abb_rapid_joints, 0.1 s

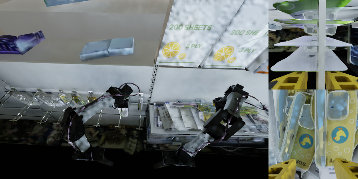R joints -42 111 105 -71 2 51, 307 -595 178, 14 -18 -97, -99 5 -15, 46. L joints -40 99 86 -62 -12 -38, 310 99 165, 32 1 -95, -1 -100 -1, 20. Camera -99 -8 882, 62 2 -79, 5 -100 1
T_ROB_R: MoveAbsJ [-42.1,111.1,104.7,-70.6,2.1,51.1], vmax, fine, tool0;
T_ROB_R: g_MoveTo 45.9;
T_ROB_L: MoveAbsJ [-39.6,99.1,85.7,-62.0,-12.1,-37.6], vmax, fine, tool0;
T_ROB_L: g_MoveTo 20.3;

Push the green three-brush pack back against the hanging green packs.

T_ROB_R: MoveAbsJ [-42.2,111.1,104.3,-70.2,1.8,51.1], vmax, fine, tool0;
T_ROB_R: g_MoveTo 45.5;
T_ROB_L: MoveAbsJ [-40.0,98.5,85.0,-61.9,-12.4,-37.9], vmax, fine, tool0;
T_ROB_L: g_MoveTo 19.9;
